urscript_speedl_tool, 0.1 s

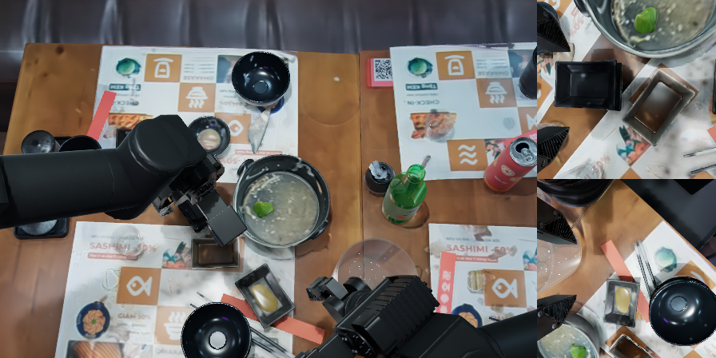R 90 899 113, -17 98 13, -64 -21 74, 59. L -139 970 321, -10 99 13, -80 0 -61, 84. Camera 1057, 0 94 34, 100 0 0

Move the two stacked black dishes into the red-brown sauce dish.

speedl(in_tool([-0.177, -0.169, -0.130, 0.35, -0.05, -0.04]), a=5) # right
rq_move(112) # right
speedl(in_tool([-0.011, 0.009, -0.005, 0.00, 0.00, 0.00]), a=5) # left
rq_move(55) # left
